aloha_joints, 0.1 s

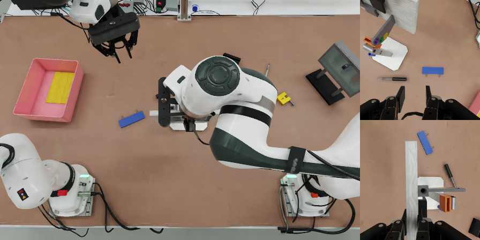R joints 26 -13 46 -113 -1 116 -19, 169 13 399, 22 13 -97, 97 2 23, 18. L joints -56 -13 13 -104 -6 87 111, 334 210 472, -16 -8 -98, -45 89 0, 36. Camera -96 30 1036, 36 0 -93, 0 -100 0
[-0.972, -0.235, 0.233, -1.813, -0.099, 1.516, 1.935, 0.41, 0.448, -0.222, 0.810, -1.978, -0.012, 2.016, -0.332, 0.20]

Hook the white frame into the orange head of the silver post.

[-0.972, -0.235, 0.233, -1.813, -0.099, 1.516, 1.935, 0.40, 0.438, -0.164, 0.727, -1.905, 0.103, 1.962, -0.446, 0.00]
